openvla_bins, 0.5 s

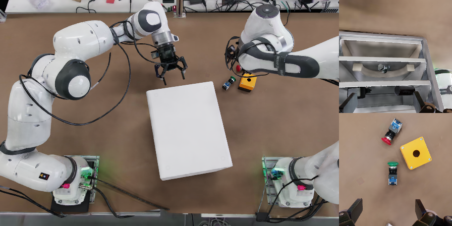R 316 -212 966, 2 32 95, 71 66 -24, 84. L 27 -146 960, 28 93 25, 95 -31 9, 84. Camera 1056, -2 -32 -95

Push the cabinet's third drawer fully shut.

done
